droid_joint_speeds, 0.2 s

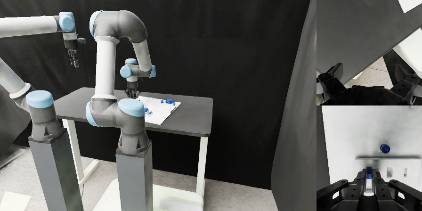R joints -173 -67 114 -137 -90 18, 515 -56 38, 0 0 -100, -19 -98 0, 8. L joints -204 -118 115 -88 -89 18, 330 253 326, 2 1 -100, -67 -74 -3, 85. Camera -807 -576 585, 90 22 -38, 24 -97 -1

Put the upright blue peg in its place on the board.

[0.00, 0.00, 0.00, 0.00, 0.00, 0.00, 0.77, 0.00, 0.00, 0.00, 0.00, 0.00, 0.00, 0.00]
